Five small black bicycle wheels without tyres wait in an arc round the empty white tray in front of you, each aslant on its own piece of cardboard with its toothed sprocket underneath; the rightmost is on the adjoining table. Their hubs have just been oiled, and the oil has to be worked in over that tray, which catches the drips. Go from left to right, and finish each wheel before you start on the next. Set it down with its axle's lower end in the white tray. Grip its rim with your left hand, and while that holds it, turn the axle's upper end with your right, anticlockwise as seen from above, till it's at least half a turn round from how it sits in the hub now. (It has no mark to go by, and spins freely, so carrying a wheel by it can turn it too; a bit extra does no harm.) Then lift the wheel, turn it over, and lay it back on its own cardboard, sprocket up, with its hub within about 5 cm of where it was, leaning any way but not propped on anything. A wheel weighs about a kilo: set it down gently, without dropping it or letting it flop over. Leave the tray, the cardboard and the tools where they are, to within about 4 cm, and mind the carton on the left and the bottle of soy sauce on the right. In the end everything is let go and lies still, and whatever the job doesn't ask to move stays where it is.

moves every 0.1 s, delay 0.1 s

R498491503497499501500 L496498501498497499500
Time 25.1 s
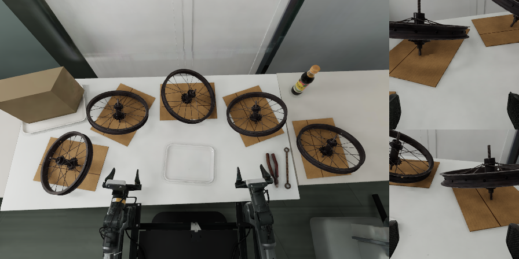C570 R571755299492528596599497510100 L430759297502533594599512494100

R496483505494499502500 L493495502496495498500
R492470511491498503500 L489492505494492497500
R491462516490498503500 L486489506492489496500
R490462518489498504500 L484489507492489496500
R488464521489498504460 L483489507492488495460
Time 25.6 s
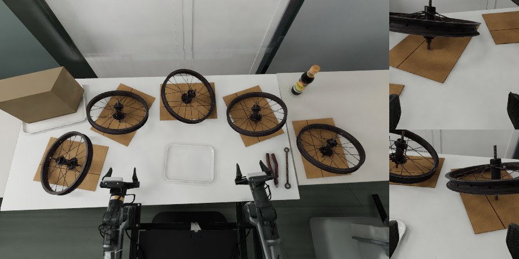C570 R569746303489538592599500512100 L426757298495540592600509502100

R487466523488498505460 L482490508491488494460
R486466524488498505460 L481490509491488494460
R489476517491498504479 L486493507494491496479
R489477518491497503493 L484493507494491495492
R488475521490497503500 L480492509492490494500
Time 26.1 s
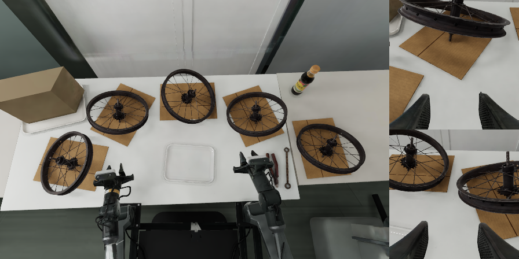C570 R563733311483550585599508514045 L419753301482550585598505517045

R487471524490498503500 L478491510491489493500
R489474521492498503500 L472489512491489492500
R491480518493499503500 L467490513491488491500
R493487513494499502500 L471491511492491493500
R496492508496499501500 L470493510493491492500
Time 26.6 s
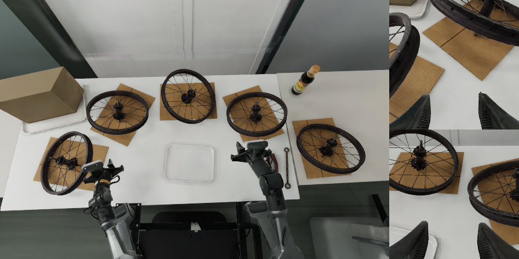C570 R559724319479559578598514516045 L407750305473562573594500534044

R498496503 L466494509493491491500
R499498502 L461494509493491491500
R500498502 L474495507496494493500
R500497502 L473497505497495493500
R501497502 L468499505496495492500
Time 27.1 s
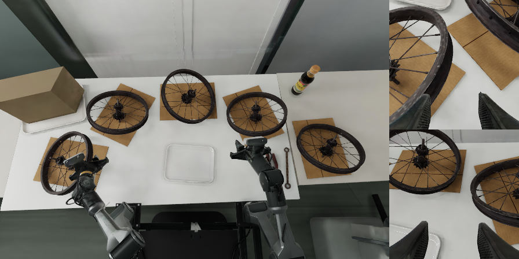C570 R558723320478561576598515516045 L393748307471572564589495546044

R501498502 L461498505496494491500
L471498505498496493500
L471499503499496493500
L467499501499496492500
L460499501499496491500
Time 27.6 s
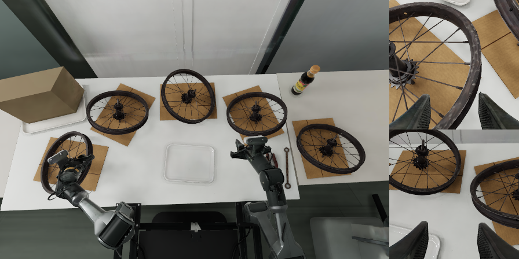C570 R558722320478561576598515517045 L380749308474578558584489552044

L471500501499497493500
L472501500500498493500
L468502499500497492500
L462503498500497492500
L472502499501498494500
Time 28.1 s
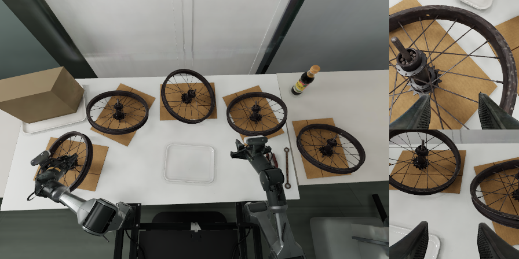C570 R558722321478561576598515516045 L363750306479581554579482558044

L476502498502499494500
L478501498502499494500
L478501499502499494500
L481501499502499495500
L485501500502499496500
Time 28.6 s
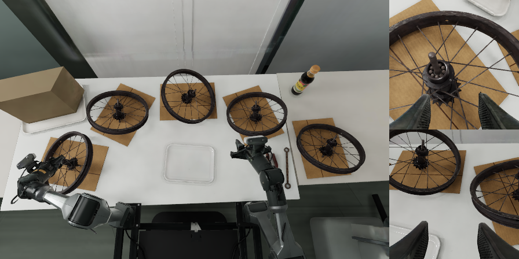C570 R558722321478561576598515516045 L352751304483583554576476561044

L490500501502500497500
L492500501502500497500
L493500501502500497500
L493500501501500497500
L492500501501500497500
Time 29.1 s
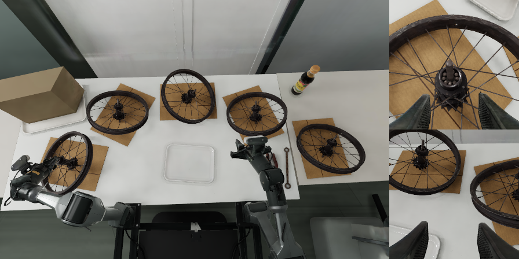C570 R558722321478561576598515516045 L347752303484583554574474562044

L492500501502500497500
L495500500502500497500
L498499501
L500499502
L501498503
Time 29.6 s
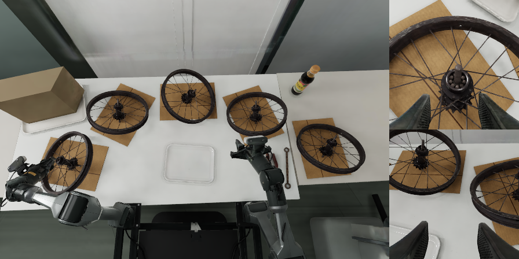C570 R558722321478561576598515516045 L344752302486583554573472562044

L500498503
L500499503
L501499502
hold
hold
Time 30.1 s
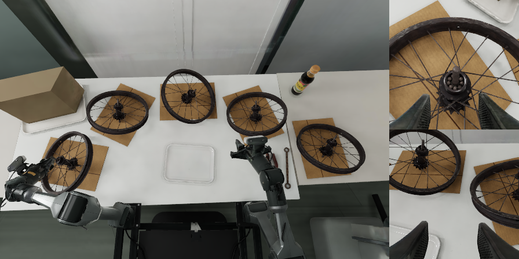C570 R558722321478561576598515516045 L344752303487582555573471561044

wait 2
L499507506
L497514511
L496522517500500501500
L496528521
L497525519
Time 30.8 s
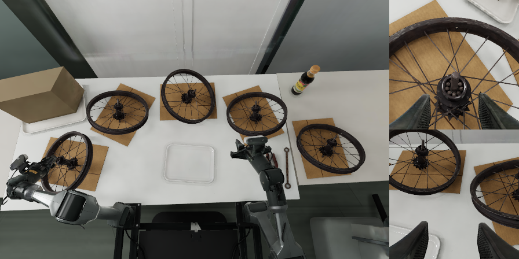C570 R558722321478561576598515516045 L344756306488582556573470561044

L497521516
L497517512
L498515511
L499511507499500502460
L500507504499500501460
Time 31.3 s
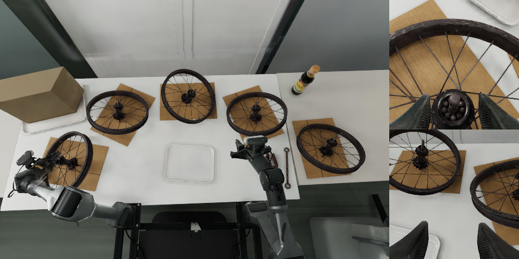C570 R558722321478561576598515516045 L343763311487582556574470561044

L500504502499499501472
L500503502499499501492
L501503502500500500492
L501502502500500501492
L499496503501499502492
L497489504502498503492
L496483505503498503492
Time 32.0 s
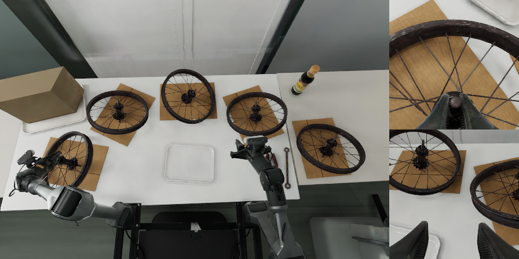C570 R558722321478561576598515516045 L343764312487582555574471561009

L496477505503498504492
L496469505503498504492
L496462505504498503492
L497454505504498503492
L496446505505499504492
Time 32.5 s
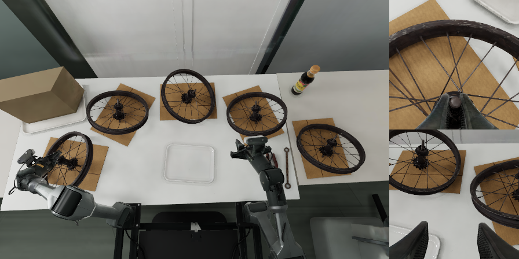C570 R558722321478561576598515516045 L343764312487584553574472561009

L495449506506498505492
L494454506507498506492
L495460506507498506492
L495461505507498506492
L495461506507498506492
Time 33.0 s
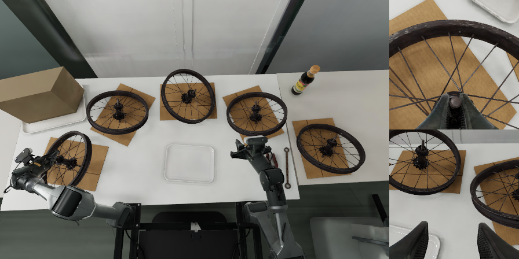C570 R558722321478561576598515516045 L343761312489584553574471561009

L495461506507498507492
L495466505506498506492
L496477504505498504492
L497489503503498501492
L499498501
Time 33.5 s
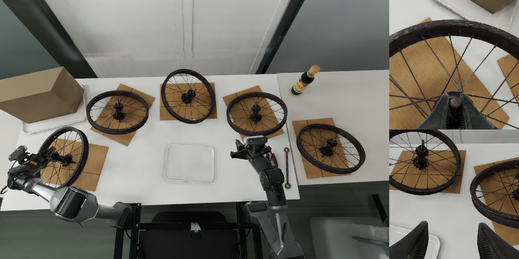C570 R558722321478561576598515516045 L342751314484581556575473560009

hold
L499501499
L499501499
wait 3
L503495498500500501492
L506488497501500502492
L516475495501500503492
L525463493502500504492
